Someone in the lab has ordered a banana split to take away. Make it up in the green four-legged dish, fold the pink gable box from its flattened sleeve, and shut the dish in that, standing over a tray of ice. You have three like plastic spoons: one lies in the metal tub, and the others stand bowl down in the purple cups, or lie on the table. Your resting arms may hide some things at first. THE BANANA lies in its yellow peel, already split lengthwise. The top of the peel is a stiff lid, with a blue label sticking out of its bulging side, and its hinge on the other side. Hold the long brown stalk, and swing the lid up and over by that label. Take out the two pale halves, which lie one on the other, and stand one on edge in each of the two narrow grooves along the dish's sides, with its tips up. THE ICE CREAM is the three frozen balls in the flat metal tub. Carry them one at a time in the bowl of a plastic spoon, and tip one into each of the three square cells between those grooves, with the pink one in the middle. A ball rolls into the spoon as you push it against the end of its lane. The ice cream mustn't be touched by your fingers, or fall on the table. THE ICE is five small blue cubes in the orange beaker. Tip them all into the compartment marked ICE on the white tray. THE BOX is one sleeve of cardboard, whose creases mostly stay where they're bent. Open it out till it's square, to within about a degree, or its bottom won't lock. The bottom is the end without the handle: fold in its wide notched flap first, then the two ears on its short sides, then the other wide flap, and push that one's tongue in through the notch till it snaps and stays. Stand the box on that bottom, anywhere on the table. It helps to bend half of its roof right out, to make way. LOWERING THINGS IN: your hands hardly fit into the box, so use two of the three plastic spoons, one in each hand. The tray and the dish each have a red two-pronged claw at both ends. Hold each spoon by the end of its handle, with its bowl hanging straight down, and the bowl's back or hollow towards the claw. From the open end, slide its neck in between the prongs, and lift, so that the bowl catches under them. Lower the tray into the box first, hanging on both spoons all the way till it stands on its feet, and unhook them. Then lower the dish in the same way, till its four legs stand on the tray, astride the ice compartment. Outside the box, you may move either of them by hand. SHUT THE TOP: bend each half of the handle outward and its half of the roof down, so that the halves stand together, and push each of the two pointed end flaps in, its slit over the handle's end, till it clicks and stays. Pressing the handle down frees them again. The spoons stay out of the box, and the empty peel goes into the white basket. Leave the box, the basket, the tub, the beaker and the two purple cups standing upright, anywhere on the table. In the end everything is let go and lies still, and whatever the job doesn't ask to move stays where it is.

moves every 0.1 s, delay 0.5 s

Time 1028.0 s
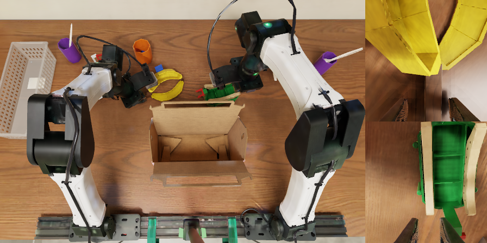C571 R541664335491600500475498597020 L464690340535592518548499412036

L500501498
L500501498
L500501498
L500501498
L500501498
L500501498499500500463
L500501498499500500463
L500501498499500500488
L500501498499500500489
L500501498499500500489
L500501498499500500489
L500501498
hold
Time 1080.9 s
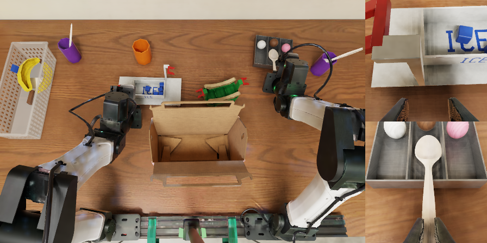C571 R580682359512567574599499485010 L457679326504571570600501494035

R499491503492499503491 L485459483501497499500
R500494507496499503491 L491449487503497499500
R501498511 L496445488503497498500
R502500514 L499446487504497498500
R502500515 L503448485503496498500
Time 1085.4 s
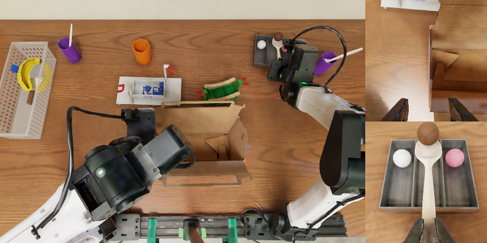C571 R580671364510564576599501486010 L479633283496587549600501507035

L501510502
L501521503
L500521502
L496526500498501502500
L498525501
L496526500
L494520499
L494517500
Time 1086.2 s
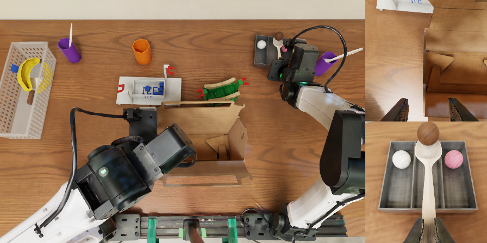C571 R581671364510564577599501486010 L480635284497586550600500507035

L495516500
L494517500
L494517499
L494517499
L494516499
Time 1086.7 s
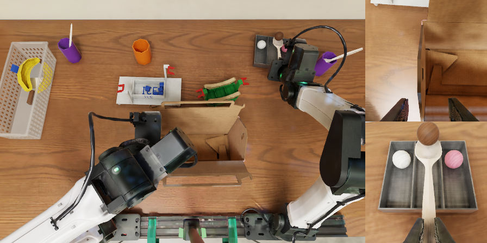C571 R581671364510564576599501486010 L481642285497587550600501505035

L494515499
L494512499
L494510499
L495508499
L494508498
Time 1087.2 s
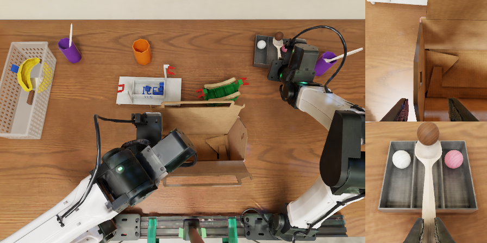C571 R581671364510564576599501486010 L481646286497586550600501505035

L495508498
L495508498
L496506498
L497503499
L499502500
hold
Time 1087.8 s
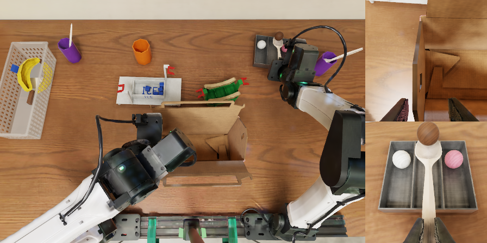C571 R581671364510564576599501486010 L481647286497587550600501505035

L500501500500500501464
L500500500500500501464
L500500500500500501489
hold
hold
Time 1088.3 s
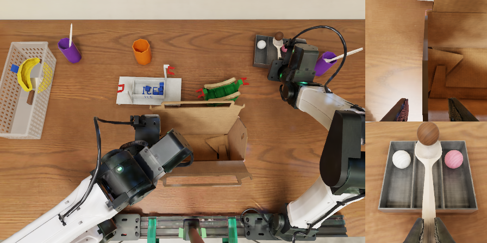C571 R581671364510564576599501486010 L480648285497587549600501506035

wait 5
L499500496
L498500492
L498500493
L499500491
L499501489
L498501488
L498501488
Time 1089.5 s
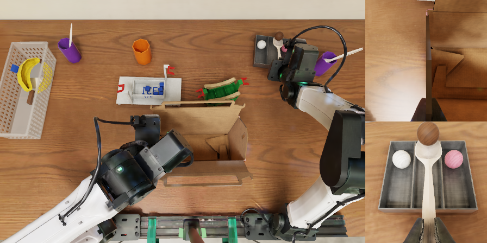C571 R581671364510564576599501486010 L480648285496587550600501506002

L498501487
L498501487
L498501491
L498501494
L498501495
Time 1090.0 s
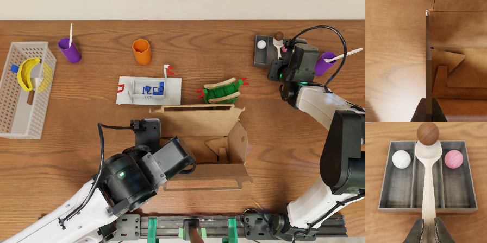C571 R581671364510564576599501486010 L479648283495587550600503506002

L498501496
L499501496
L499501496
L499501497
L499501498
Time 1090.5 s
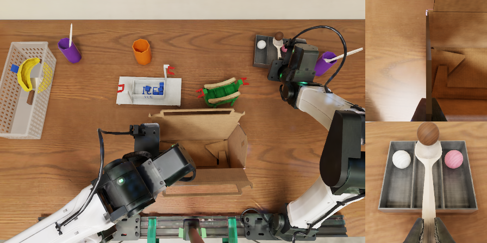C571 R581671364510564576599501486010 L479648280495587550600503506002

L499501498
hold
hold
hold
hold
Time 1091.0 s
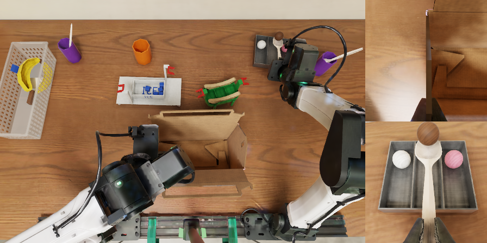C571 R581671364510564576599501486010 L479648280496586550600502506002

R497485494500497500491
R493470488500494500491
R486458480501487500491
R480454474502482500491
R476463467500478500491
R475473463499476499491
R475480463499475499491
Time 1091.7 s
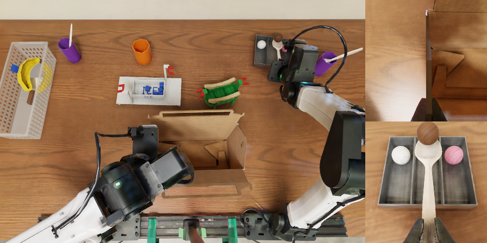C571 R580670362510567574599500487010 L479648279496586550600501506002

R474483463499475500491
R479489472499479500491
R478493471499479500491
R476497467499478500491
R479499470499480501491
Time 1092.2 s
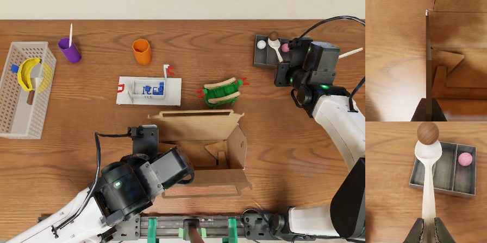C571 R574654350495567574600499507010 L479648279496586550600501506002

R478500470500479501491
R477506466499478501491
R479508469499480501491
R479509470500480501491
R479511471499480501491
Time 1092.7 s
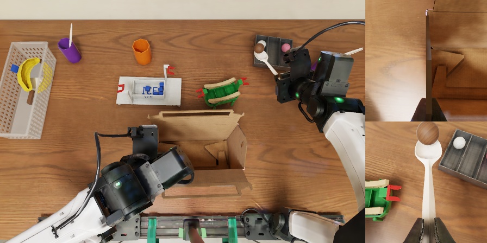C571 R566649335476569568594499534010 L479648279496586550600501506002

R483511476499484501491
R485509480500485502491
R485509481500486502491
R486510480499487502491
R489507486500491502491
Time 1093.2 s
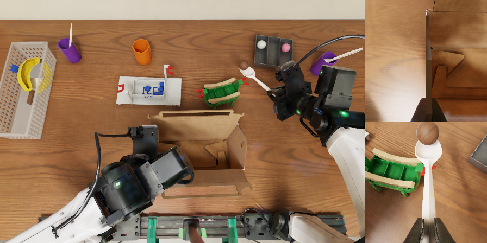C571 R560651324464571560585500552010 L479648279496586550600501506002

R490506489500492502491
R490506489499492503491
R490507488499492503491
R490507488499492503491
R491505490499494503491
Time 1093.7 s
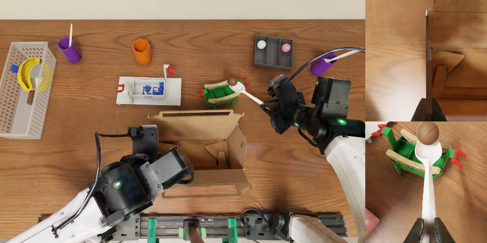C571 R556654316455572553576500565010 L479648279496586550600501506002

R491505491499494503491
R491506490499494503491
R491506490499494503491
R492505492499495503491
R493503494499496503491
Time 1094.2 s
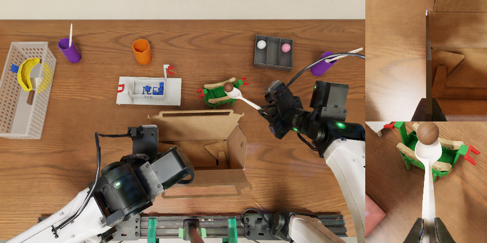C571 R554656313453573550572499569010 L479648279496586550600501506002

R494503495499497503491
R495503495499498503491
R495503495498498503491
R495502496499498503491
R497500498
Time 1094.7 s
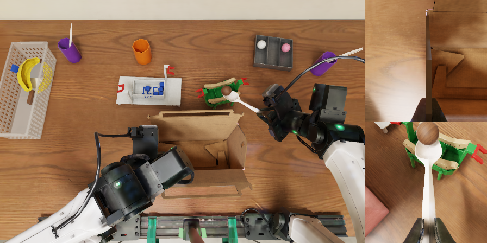C571 R553656312451573549570499571010 L479648279496586550600501506002

R498501499
hold
hold
hold
hold
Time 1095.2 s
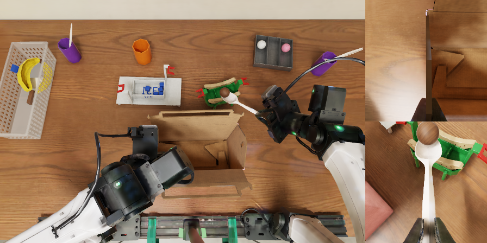C571 R552657311449572547569501573010 L479648279496586550600501506002

R498498502497500496491
R496495504494500494491
R496491509493501491491
R498485517495502489491
R499485517495503488491
R500486517494504488491
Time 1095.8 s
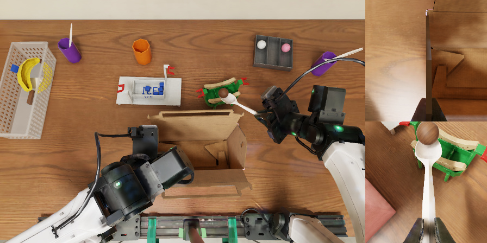C571 R552657310448572546568503573010 L479648279496586550600501506002

R501488516495504489491
R501489516496504489491
R501490515496504490491
R500490515496504490491
R500490515496504490491
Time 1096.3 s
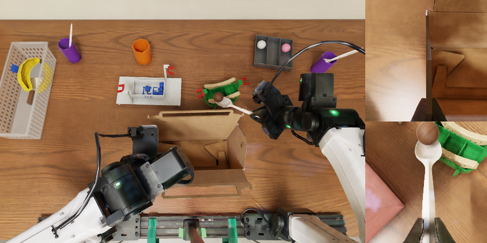C571 R548655310454582534565505575010 L479648279496586550600501506002

R500490514496504490491
R500490515497504490491
R500489515497504490491
R499490515497504491491
R499491515497504491491
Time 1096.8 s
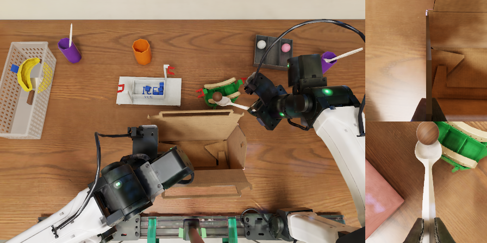C571 R546652313463589526566505575010 L479648279496586550600501506002

R499492514498503492491
R499492514498503492491
R499492514498503491491
R498492514498503491491
R498492514498503491491
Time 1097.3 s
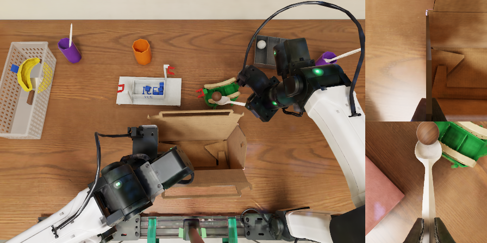C571 R544650315472594518566505575010 L479648279496586550600501506002

R499492514498503491491
R501494512499504493491
R502496510501503495491
R503496508502503496491
R502496508502503497491
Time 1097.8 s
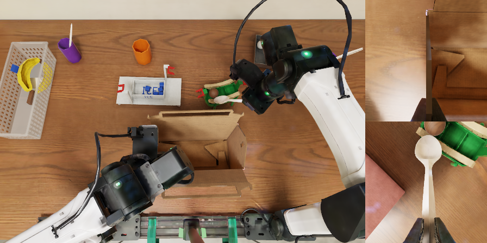C571 R542648317480597511566505575010 L479648279496586550600501506002

R502496508502503497491
R502497507502502497491
R502498505501502497491
R501499503
R501500502
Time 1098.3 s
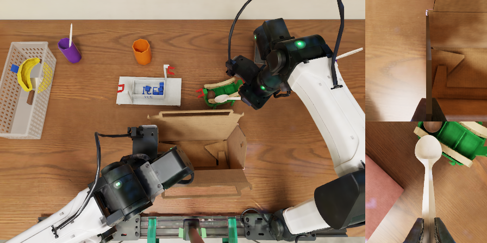C571 R542647318484598509567505574010 L479648279496586550600501506002

hold
hold
hold
hold
R506483504502503501491
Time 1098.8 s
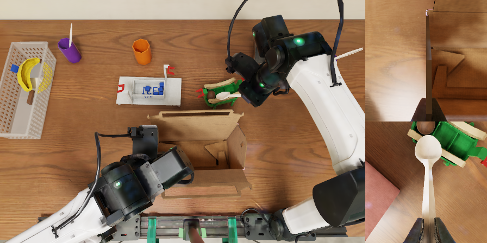C571 R542647320487599511569501573010 L479648279496586550600502506002

R513466508504507502491
R523468517508513503491
R534479523510519504491
R527492515506515503491
R528494514507516503491
R530495516509518504491
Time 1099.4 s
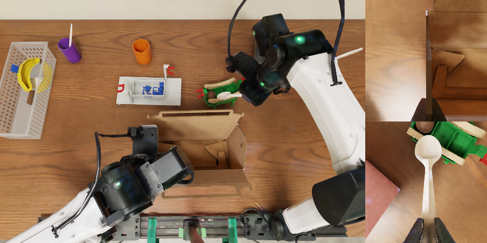C571 R543644320487599510569501572010 L479648279496586550600502506002

R538500517510522504491
R541505513508523504491
R528503505505516503491
R527507505505516503491
R529511509507517503491
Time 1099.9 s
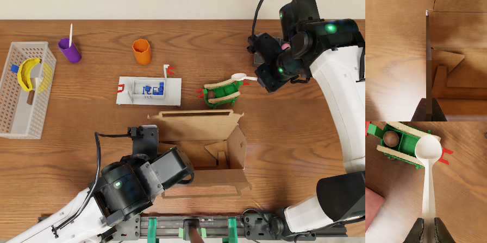C571 R552638329487596524582497557010 L479648279496586550600502506002

R528511505506516503491
R528515503505516503491
R528517506507516503491
R528517505506516503491
R529521503505516503491
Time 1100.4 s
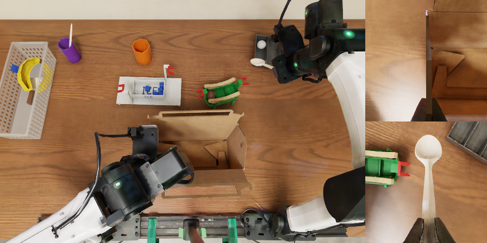C571 R566642339491592539594495533010 L479648279496586550600502506002

R528524505506516503491
R528527504504516503491
R520522499501512502491
R518523499500511502491
R516525499500510502491
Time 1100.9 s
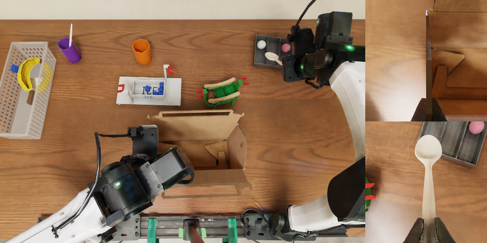C571 R576650345496587549599497514010 L479648279496586550600502506002

R517527498500510502491
R516525496499508502491
R514522496498507501491
R512518496498506501491
R511518496499506501491
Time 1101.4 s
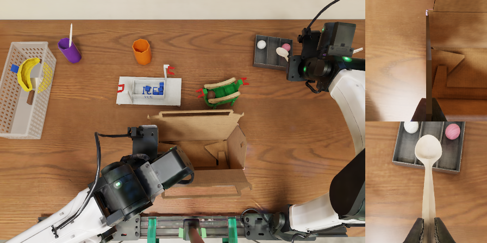C571 R583655350501583556600499499010 L479648279496586550600502506002

R511518495499505501491
R511518494499505501491
R511518494498505501491
R509516494498504501491
R507513493498503500491
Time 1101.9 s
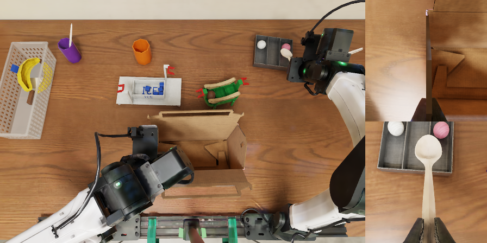C571 R586660351504582557600500493010 L479648279496586550600502506002

R506511493498503500491
R505510493498502500491
R505510493
R505510493
R504508494
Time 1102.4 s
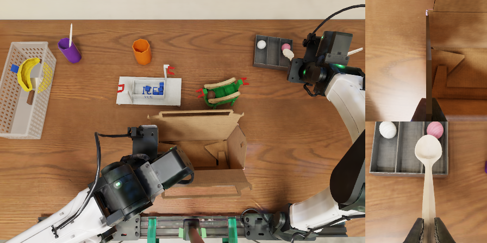C571 R588662352505581558599501489010 L479648279496586550600502506002

R503504497
R502501499
hold
hold
hold
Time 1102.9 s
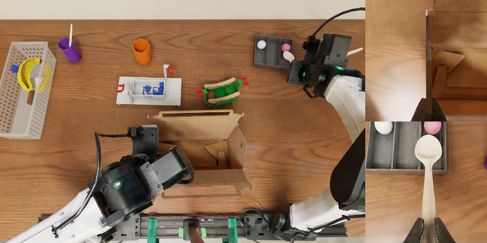C571 R589664351506582557599501487010 L479648279496586550600502506002

hold
R502506503
R503512507
R503520508
R502524508
R501524506501500500491
R500524505502500500491
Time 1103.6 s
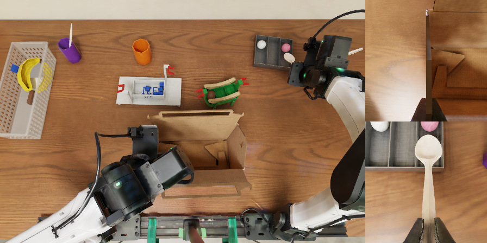C571 R590665351507582557599501487010 L479648279496586550600502506002

R500518507
R501511512500500500491
R502502519
R502501522
R502500523
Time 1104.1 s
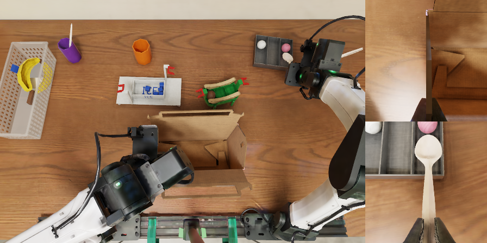C571 R591673355507580560599501486010 L479648279496586550600502506002

R502500522
R501500520500500500491
R500500518
R500500515
R499500513
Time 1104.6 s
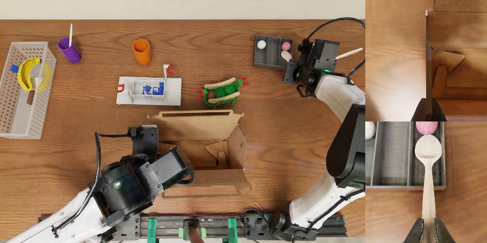C571 R592676360507579560599501486010 L479648279496586550600502506002

R498502507503500499491
R498505502506500499491
R497508496508500499491
R496508492507500499491
R496505491508500499491
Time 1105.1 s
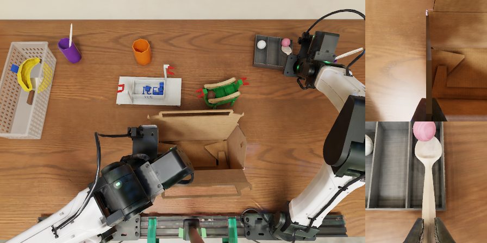C571 R593676366507579561599501486010 L479648279496586550600502506002

R496503490508500499491
R496502489507499499491
R496502489507499499491
R496488492505499500491
R496476494
